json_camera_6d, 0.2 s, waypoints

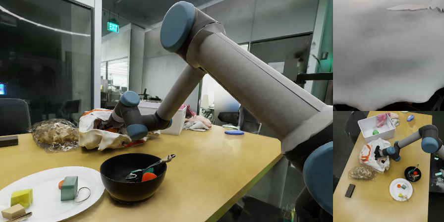R -300 106 855, -54 54 65, 76 -4 65, 85. Camera 271, 7 -99 -13
{"arm": {"position": [-0.300, 0.106, 0.855], "rotation": [-0.378, -0.839, 0.392, 0.755, -0.035, 0.654], "gripper": 0.085}}

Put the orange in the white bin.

{"arm": {"position": [-0.302, 0.109, 0.863], "rotation": [-0.376, -0.839, 0.394, 0.759, -0.035, 0.650], "gripper": 0.085}}
